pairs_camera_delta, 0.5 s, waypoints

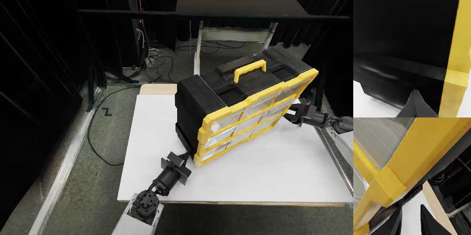R 417 -36 713, -83 -33 45, 35 -93 -2, 21. L 43 125 610, 61 -58 55, 79 50 -35, 0. Camera 640, -1 -60 -80

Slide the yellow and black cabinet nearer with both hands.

R: position x=-33 y=+11 z=-7 rotation rx=+0.4 ry=-2.4 rz=-2.5 grip=+1 | L: position x=+7 y=+8 z=-7 rotation rx=-0.6 ry=+2.3 rz=+1.8
